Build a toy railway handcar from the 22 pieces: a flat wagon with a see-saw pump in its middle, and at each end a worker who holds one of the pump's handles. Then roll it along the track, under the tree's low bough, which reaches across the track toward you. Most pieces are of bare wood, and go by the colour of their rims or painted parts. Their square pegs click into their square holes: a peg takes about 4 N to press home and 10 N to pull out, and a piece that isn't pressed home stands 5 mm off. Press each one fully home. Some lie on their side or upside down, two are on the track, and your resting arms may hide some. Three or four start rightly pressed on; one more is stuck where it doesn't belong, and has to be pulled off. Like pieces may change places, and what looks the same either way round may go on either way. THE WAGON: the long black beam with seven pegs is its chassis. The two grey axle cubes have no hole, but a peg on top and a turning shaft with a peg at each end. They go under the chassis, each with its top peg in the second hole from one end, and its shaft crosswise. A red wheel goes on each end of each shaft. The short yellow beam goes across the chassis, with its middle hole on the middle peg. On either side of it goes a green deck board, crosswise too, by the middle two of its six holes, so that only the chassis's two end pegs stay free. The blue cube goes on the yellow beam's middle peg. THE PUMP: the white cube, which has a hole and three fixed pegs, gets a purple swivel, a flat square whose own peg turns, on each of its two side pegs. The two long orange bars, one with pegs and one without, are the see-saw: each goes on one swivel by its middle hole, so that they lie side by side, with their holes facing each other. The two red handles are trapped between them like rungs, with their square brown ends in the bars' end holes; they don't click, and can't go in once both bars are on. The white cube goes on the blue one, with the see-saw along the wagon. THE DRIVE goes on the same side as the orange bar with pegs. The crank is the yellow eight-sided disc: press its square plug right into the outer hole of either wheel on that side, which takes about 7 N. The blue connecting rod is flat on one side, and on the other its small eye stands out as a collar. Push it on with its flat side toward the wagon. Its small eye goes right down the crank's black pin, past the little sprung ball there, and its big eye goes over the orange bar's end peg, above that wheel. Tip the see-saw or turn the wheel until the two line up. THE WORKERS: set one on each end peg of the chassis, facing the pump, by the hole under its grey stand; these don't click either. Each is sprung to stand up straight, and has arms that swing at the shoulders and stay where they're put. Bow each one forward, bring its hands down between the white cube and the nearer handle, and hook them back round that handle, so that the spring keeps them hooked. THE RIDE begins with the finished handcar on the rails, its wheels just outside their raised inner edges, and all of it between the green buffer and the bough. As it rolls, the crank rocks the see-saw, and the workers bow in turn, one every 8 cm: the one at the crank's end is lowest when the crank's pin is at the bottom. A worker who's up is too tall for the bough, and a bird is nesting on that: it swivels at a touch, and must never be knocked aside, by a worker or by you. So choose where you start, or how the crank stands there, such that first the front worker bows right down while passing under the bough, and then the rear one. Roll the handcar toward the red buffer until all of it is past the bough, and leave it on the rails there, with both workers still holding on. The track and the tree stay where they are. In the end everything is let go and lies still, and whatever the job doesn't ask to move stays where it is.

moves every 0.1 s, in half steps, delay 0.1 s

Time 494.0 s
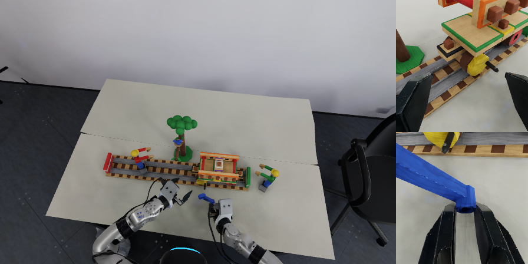C560 R517759316468556577593533514015e565726251 L490741329566535567571499430070e425722272

R464494522509530529490
R468494519509528527490
R477496516508522521490
R483494516508516517490
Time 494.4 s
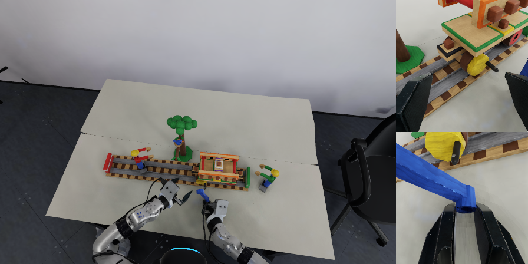C560 R511760319475548584587549498015e557736251 L490741329566535567571499430070e425722272

R488494517505512514490
R485492515505510514490
R486492517505510514490
R486488517507510513490
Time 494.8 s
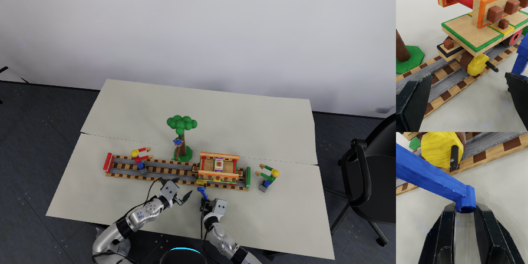C560 R510761322479545587583555491015e553739251 L490741329566535567571499430070e425722272

R488488517507508511490
R491484513507504507490
R491484507505500506490
R490484503505498506490
